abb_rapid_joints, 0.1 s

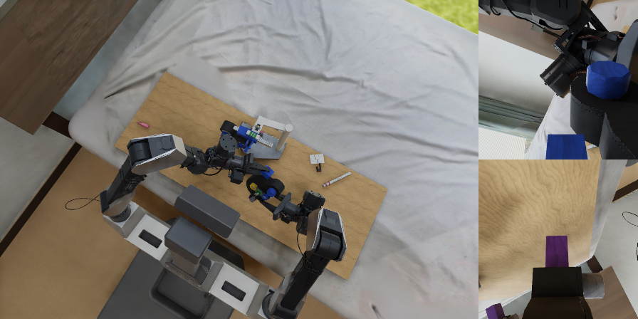R joints 10 119 -35 -35 64 143, 288 -124 152, 2 94 -35, -89 17 42, 48. L joints -42 117 -60 -46 -27 92, 349 -74 272, 27 -93 -27, -40 15 -90, 22. Camera 148 -81 1229, 20 11 -97, 49 -87 0
T_ROB_R: MoveAbsJ [9.9,118.8,-35.0,-35.4,64.2,142.5], vmax, fine, tool0;
T_ROB_R: g_MoveTo 47.9;
T_ROB_L: MoveAbsJ [-42.4,117.3,-60.1,-45.9,-26.8,91.9], vmax, fine, tool0;
T_ROB_L: g_MoveTo 22.2;

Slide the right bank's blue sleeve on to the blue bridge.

T_ROB_R: MoveAbsJ [11.1,119.3,-34.7,-37.0,63.4,143.6], vmax, fine, tool0;
T_ROB_L: g_MoveTo 0.0;
